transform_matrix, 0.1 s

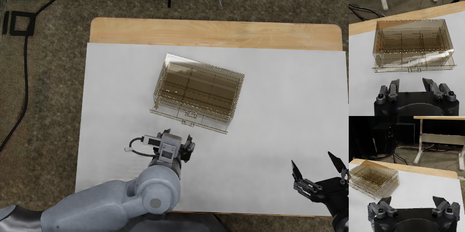R 300 -322 245, 78 22 -58, 26 -97 -2, 90. L 366 -11 133, 55 -15 -82, -26 -97 0, 51. Camera 158 -6 1263, 22 1 -98, 3 -100 0
right matrix: 0.563 0.261 0.784 0.300 0.136 -0.965 0.224 -0.322 0.815 -0.020 -0.579 0.245; gripper: 0.090
left matrix: 0.796 -0.255 0.548 0.366 -0.208 -0.967 -0.147 -0.011 0.568 0.003 -0.823 0.133; gripper: 0.051

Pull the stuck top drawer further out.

left matrix: 0.796 -0.256 0.549 0.368 -0.210 -0.967 -0.147 -0.017 0.568 0.002 -0.823 0.131; gripper: 0.050
